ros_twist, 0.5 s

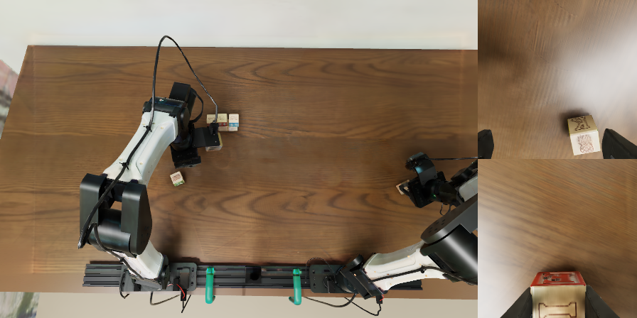R 255 -452 29, 35 18 -92, 43 -90 -1, 30. L 325 180 96, 1 -5 -100, -97 -23 1, 68. Camera 27 37 896, 33 1 -94, 1 -100 0

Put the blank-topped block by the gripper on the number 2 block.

right_twist: {linear: {x: 0.017, y: -0.012, z: 0.070}, angular: {x: -0.08, y: -0.07, z: 0.00}}
right_gripper: {position: 0.000}
left_twist: {linear: {x: -0.059, y: 0.068, z: -0.008}, angular: {x: -0.11, y: 0.00, z: 0.14}}
left_gripper: {position: 0.070}
